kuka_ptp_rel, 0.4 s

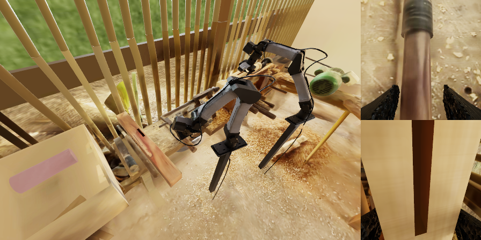R joints 22 130 135 -77 2 -86, 469 -121 178, 30 9 -95, 90 30 31, 76. L joints 69 88 38 -21 29 51, 180 547 30, 56 9 -82, 20 -98 4, 52. Camera -358 780 723, 66 -28 -70, -39 -92 0

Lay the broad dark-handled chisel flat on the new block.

R: GRIP(35.7)
L: PTP_REL {A1 -0.50, A2 0.61, A3 -0.29, A4 1.24, A5 -0.34, A6 -0.34}
L: GRIP(52.2)
